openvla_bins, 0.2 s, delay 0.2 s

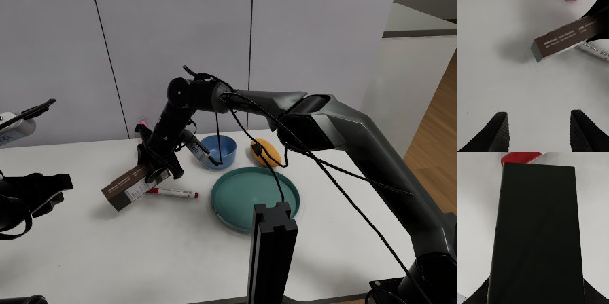R -190 49 687, -49 75 45, 64 66 -39, 28. L -275 70 434, 2 10 99, 94 -34 2, 37. Camera 563, 0 -79 -61

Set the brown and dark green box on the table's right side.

145 122 127 145 116 107 57 135 124 149 111 125 106 92
